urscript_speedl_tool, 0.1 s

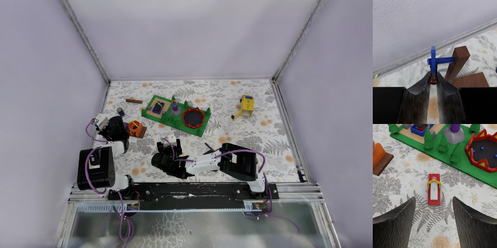R -103 864 397, -17 26 95, 98 0 17, 58. L -462 857 466, -86 25 44, 46 0 89, 9. Camera 965, -2 86 51, 100 2 0

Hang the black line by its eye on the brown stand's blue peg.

speedl(in_tool([0.000, 0.000, 0.000, 0.00, 0.00, 0.00]), a=5) # right
rq_move(91) # right
speedl(in_tool([0.000, 0.000, 0.000, 0.00, 0.00, 0.00]), a=5) # left
rq_move(255) # left
